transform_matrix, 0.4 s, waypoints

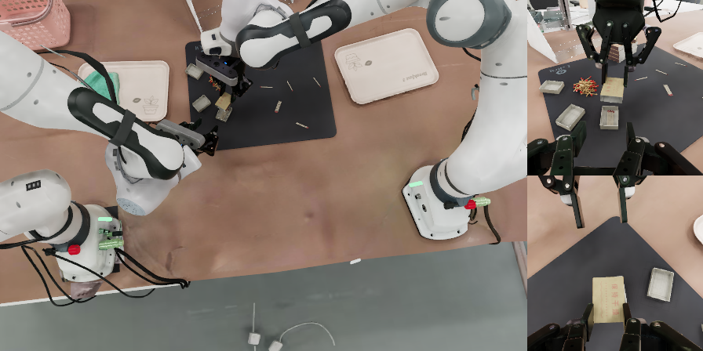R 341 67 89, -29 24 -93, 62 78 1, 37. L 245 134 99, 73 -46 -51, -53 -85 1, 50. Camera -163 3 1040, 25 -2 -97, -11 -99 -1
right matrix: -0.727 0.623 -0.289 0.341 0.576 0.782 0.237 0.067 0.374 0.006 -0.928 0.089; gripper: 0.037
left matrix: 0.436 -0.526 0.731 0.245 -0.260 -0.851 -0.457 0.134 0.862 0.009 -0.507 0.099; gripper: 0.050

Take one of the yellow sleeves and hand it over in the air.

right matrix: -0.784 0.532 -0.319 0.301 0.493 0.847 0.200 0.104 0.377 0.000 -0.926 0.081; gripper: 0.036
left matrix: 0.432 -0.522 0.735 0.246 -0.265 -0.853 -0.450 0.138 0.862 -0.001 -0.506 0.103
